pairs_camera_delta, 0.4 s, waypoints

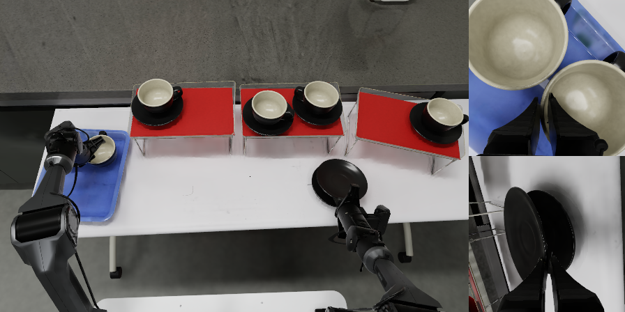R 315 132 916, 9 -28 95, -14 95 29, 4. L -461 9 973, -22 19 96, 74 -60 29, 8. Camera 936, 3 -48 -88

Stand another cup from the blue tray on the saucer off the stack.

R: position x=-145 y=-6 z=-9 rotation rx=+10.5 ry=-12.7 rz=-21.8 grip=-4 | L: position x=+0 y=+0 z=+0 grip=-8
